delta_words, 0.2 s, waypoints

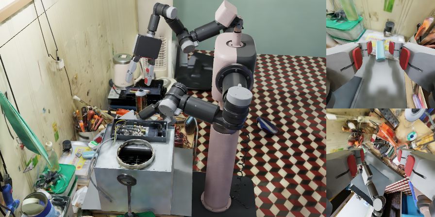R -144 995 1718, -28 92 -29, 84 38 39, 106. L -350 1197 1411, -82 57 -9, -10 0 99, 55. Camera 1344, 0 56 83, 100 0 0

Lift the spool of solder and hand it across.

R right 0 tipaway 0 L up 1 away 3 tipaway 0 open 2
